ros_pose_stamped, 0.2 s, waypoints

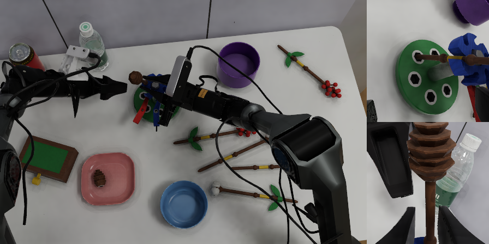R 451 35 143, 50 85 -17, 84 -42 33, 19. L 477 123 104, 19 -76 -62, -50 -62 61, 85. Camera 17 -1 1018, 35 -4 -94, -12 -99 0
right_pose: {position: {x: 0.4515, y: 0.0346, z: 0.1435}, orientation: {x: -0.589, y: -0.489, z: -0.604, w: 0.219}}
right_gripper: {position: 0.0191}
left_pose: {position: {x: 0.4772, y: 0.1229, z: 0.1044}, orientation: {x: 0.878, y: -0.196, z: 0.197, w: 0.389}}
left_gripper: {position: 0.0853}

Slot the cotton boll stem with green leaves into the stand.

right_pose: {position: {x: 0.4447, y: 0.0157, z: 0.1534}, orientation: {x: -0.597, y: -0.495, z: -0.602, w: 0.191}}
right_gripper: {position: 0.0295}
left_pose: {position: {x: 0.4770, y: 0.1228, z: 0.1044}, orientation: {x: 0.878, y: -0.196, z: 0.198, w: 0.389}}
left_gripper: {position: 0.0851}
